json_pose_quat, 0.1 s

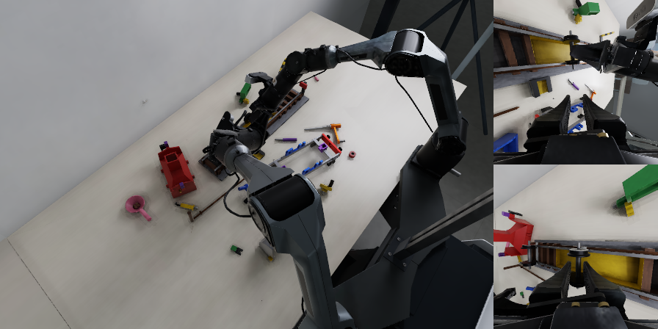R 484 -77 59, 28 47 -84, -2 -87 -49, 23. L 401 -9 106, 4 -75 -66, -7 -66 75, 22. Camera 103 413 797, 34 -40 -85, -76 -65 0
{"right": {"position": [0.484, -0.077, 0.059], "rotation": [0.251, -0.958, 0.044, -0.133], "gripper": 0.023}, "left": {"position": [0.401, -0.009, 0.106], "rotation": [0.413, 0.910, -0.022, 0.032], "gripper": 0.022}}

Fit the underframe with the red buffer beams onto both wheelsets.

{"right": {"position": [0.475, -0.093, 0.080], "rotation": [0.251, -0.958, 0.046, -0.127]}, "left": {"gripper": 0.023}}
